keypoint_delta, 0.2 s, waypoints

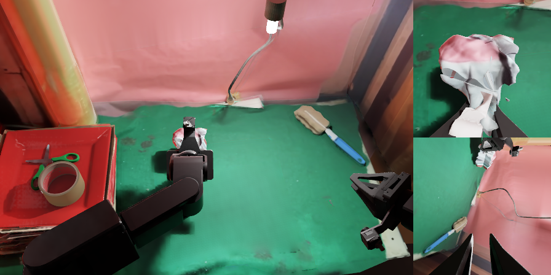R 292 720 379, -62 39 68, -33 -92 22, 20. L -37 864 514, -1 79 61, 100 0 2, 21. Camera 925, 0 83 56, 100 0 0

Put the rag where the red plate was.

R499499499500497503503506501 L533502458514500495525500504
